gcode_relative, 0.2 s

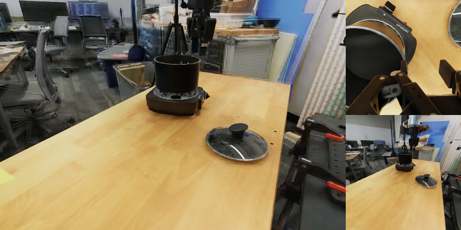R 558 17 226, -1 -1 -100, -82 58 1, 50. Camera 245 587 331, 52 -73 -45, -81 -59 1

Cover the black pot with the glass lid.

G91 G1 X-23.3 Y10.3 Z-5.0 A0.2 B-0.3 C0.3 S50.0
